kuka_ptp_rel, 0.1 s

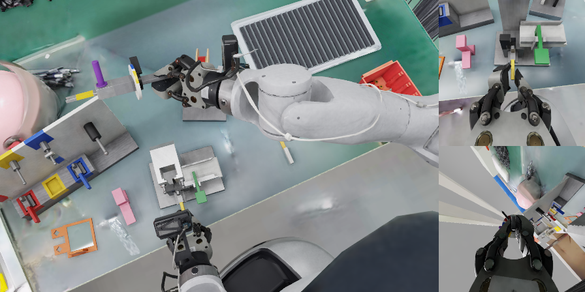R joints -50 -46 48 -118 95 18 -43, 521 -95 272, 82 43 -39, -54 33 -78, 7. L joints 95 -66 -40 -117 85 33 -33, 315 26 56, 77 -29 -57, -35 -93 1, 7. Camera 224 2 891, 20 -16 -97, -62 -78 0

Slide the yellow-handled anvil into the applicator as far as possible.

R: GRIP(0.0)
L: PTP_REL {A1 -0.32, A2 -0.04, A3 0.10, A4 0.08, A5 0.25, A6 -0.27, A7 -0.56}
L: GRIP(0.0)
